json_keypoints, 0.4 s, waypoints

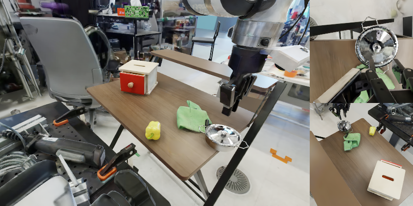R 603 -249 123, 0 1 -100, -100 6 0, 34. Camera 184 -369 355, 62 60 -51, 72 -70 4
{"arm": {"points": [603.7, -249.4, 242.7, 630.2, -250.2, 122.6, 576.7, -246.9, 122.7]}}

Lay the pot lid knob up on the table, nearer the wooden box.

{"arm": {"points": [602.0, -253.4, 171.0, 628.6, -255.2, 50.9, 574.7, -251.9, 51.1]}}
